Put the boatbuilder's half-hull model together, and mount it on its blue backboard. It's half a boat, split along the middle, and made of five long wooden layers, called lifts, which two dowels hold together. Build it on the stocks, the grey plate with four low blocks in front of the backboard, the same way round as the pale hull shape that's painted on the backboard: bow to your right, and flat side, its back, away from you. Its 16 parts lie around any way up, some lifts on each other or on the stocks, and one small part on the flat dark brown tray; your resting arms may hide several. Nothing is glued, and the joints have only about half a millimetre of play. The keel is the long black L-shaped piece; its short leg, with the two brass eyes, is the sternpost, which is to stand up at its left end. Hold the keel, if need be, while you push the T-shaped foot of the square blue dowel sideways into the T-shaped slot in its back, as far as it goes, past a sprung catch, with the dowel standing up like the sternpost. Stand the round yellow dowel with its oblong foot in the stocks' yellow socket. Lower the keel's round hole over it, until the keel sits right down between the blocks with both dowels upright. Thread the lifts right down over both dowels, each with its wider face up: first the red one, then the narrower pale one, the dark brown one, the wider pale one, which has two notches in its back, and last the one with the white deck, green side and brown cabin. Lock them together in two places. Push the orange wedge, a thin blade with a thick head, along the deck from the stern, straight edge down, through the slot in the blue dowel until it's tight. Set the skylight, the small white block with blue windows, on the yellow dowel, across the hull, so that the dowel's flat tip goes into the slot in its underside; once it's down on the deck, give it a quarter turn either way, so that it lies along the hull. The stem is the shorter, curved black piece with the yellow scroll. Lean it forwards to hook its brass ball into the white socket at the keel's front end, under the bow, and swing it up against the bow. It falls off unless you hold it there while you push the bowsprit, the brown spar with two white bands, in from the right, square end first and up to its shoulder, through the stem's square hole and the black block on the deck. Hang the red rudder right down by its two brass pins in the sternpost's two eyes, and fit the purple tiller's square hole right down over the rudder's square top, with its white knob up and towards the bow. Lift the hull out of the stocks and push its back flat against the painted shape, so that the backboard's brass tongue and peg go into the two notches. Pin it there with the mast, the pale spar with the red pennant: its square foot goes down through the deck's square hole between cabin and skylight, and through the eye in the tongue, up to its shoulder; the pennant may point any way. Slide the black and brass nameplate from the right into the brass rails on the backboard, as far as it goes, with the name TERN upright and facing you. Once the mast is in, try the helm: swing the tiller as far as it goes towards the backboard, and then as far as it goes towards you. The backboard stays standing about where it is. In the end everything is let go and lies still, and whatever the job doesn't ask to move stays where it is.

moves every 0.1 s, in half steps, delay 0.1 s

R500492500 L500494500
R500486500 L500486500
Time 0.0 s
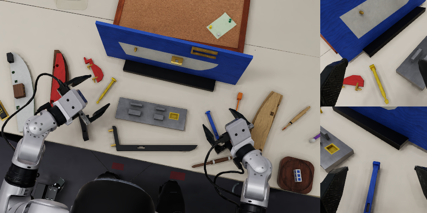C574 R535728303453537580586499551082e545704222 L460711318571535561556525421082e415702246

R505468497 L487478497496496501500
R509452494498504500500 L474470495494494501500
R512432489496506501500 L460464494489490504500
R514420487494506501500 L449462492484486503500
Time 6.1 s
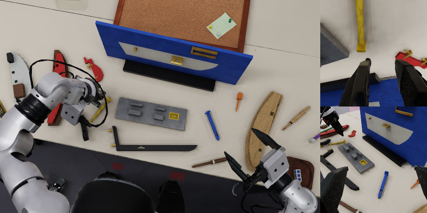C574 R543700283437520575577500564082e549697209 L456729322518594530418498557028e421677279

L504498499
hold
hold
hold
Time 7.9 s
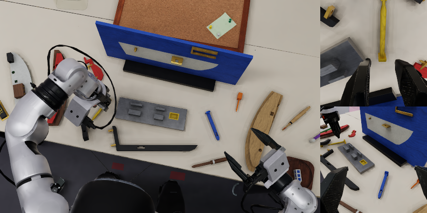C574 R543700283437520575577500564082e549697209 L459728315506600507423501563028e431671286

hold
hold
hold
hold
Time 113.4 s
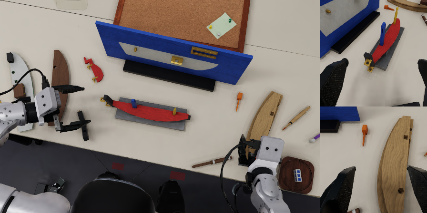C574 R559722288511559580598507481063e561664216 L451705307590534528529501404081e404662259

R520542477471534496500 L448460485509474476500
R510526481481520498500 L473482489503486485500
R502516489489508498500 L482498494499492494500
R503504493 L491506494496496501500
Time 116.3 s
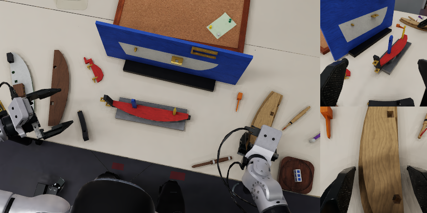C574 R565735291527570566593500462063e561679221 L443698304588521542543501410081e403658254

R500500502500500502460
R500500500500500502460
R500500500500500500460
R498500500500500500460
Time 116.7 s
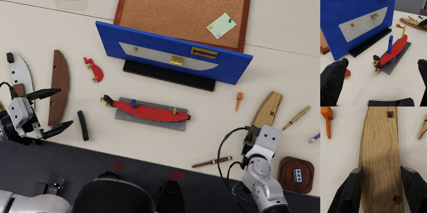C574 R565735291527570566593500463044e561679221 L443698304588521542543501410081e403658254

R500500500500500500460
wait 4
R500494498
R500486498
R489474498498494502490
R480466500499488504490
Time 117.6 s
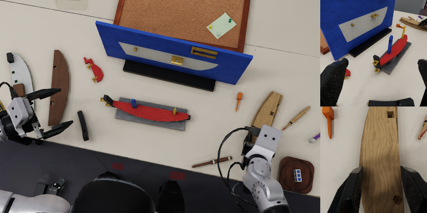C574 R565734291526570566593500464044e561678221 L443698304588521542543501410081e403658254

R469454498499480506490
R461448498498476509490
R428462497491458514490
R394482494484440520490e502484508
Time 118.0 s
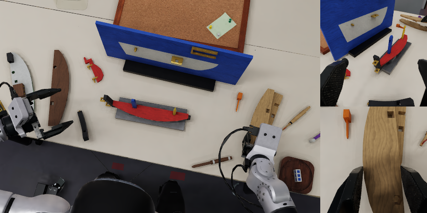C574 R560726290516572567597501476044e562671221 L443698304588521542543501410081e403658254

R382498484474428522490e502504518
R389502477470426521490
R403490488475424516490
R416486498480424512490
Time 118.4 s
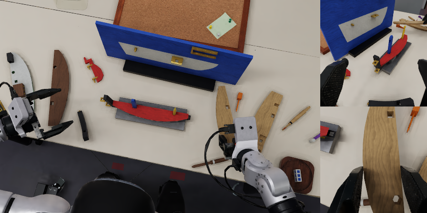C574 R539723290478578558597514518044e562670225 L443698304588521542543501410081e403658254

R434464524498426511490
R448446544512428510490
R457444548522430506490
R454448545527430502490
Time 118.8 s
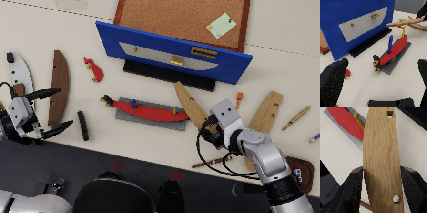C574 R525714296447574542577520561044e561672237 L443698304588521542543501410081e403658254

R434464535528426498490
R416476528527424492490
R408490520520434490490
R405498516516446490490
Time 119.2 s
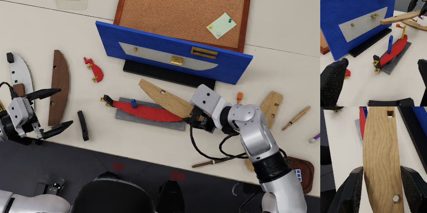C574 R512707302432568526542508590044e557673248 L443698304588521542543501410081e403658254

R427504512510464492490
R439502509509472494490
R467510507505484495490
R481518506505492497490
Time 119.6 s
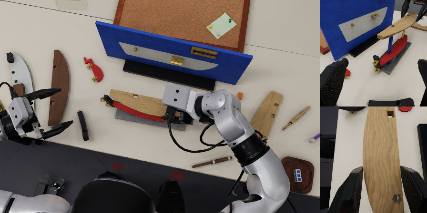C574 R499708303430570513520501598044e551675257 L443698304588521542543501410081e403658254

R495512505
R495504505
R497496505
R497496505
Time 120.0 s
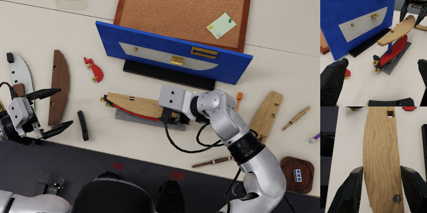C574 R498711303430571512518501598044e550676258 L443698304588521542543501410081e403658254

R497494505
R497496503
R497496503
R497496503
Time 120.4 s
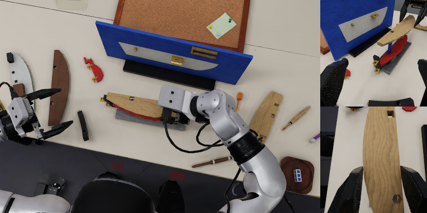C574 R498711303430571513518500598044e550676258 L443698304588521542543501410081e403658254

R498496502
R498496502
hold
hold
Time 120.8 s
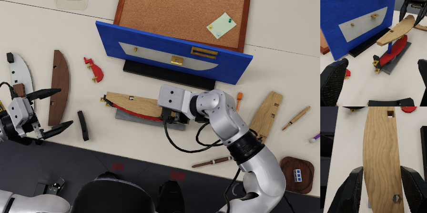C574 R498710304430570513518499598044e550676258 L443698304588521542543501410081e403658254

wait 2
R503500497498500502490
R505500495497502505490
R505502495
R503506497
R499504496
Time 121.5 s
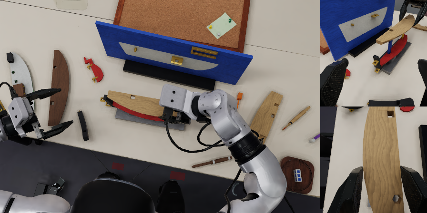C574 R499710304430570514519499598044e551676258 L443698304588521542543501410081e403658254

R499504496
R499504496
R499504496
R499504496
R499504494
R499502496
